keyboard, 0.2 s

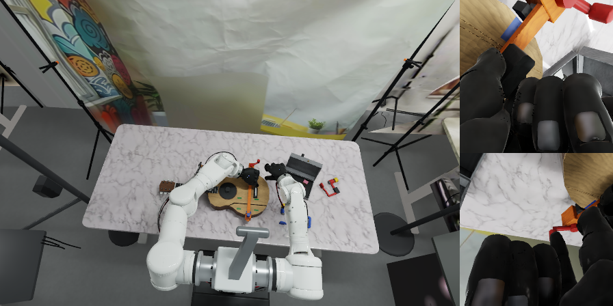R 211 1267 595, -64 76 12, -17 1 -99, 29, tips 17 -135 208, 30 -158 195, 12 -122 113, 25 -126 115, 25 -115 98. L 125 1328 590, -2 99 15, 99 3 -10, 15, tips -8 153 187, 1 165 190, -9 130 109, -4 126 98, 9 126 85. Camera 1416, 0 87 50, 100 0 0

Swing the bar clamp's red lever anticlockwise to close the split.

R> a7 w25 q1 l5 z3 L> x15
